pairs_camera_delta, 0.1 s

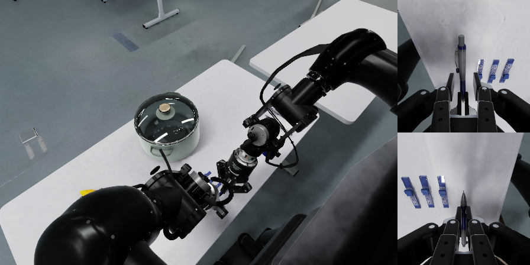R 87 187 676, -28 73 63, 66 62 -43, 8. L 48 213 657, 25 35 90, -66 -62 42, 31. Camera 725, 0 -56 -83

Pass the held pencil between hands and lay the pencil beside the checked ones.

R: position x=+0 y=-1 z=+1 rotation rx=+0.2 ry=+0.0 rz=+0.2 grip=-8 | L: position x=+3 y=-1 z=+2 rotation rx=+0.4 ry=+0.2 rz=+0.0 grip=-4
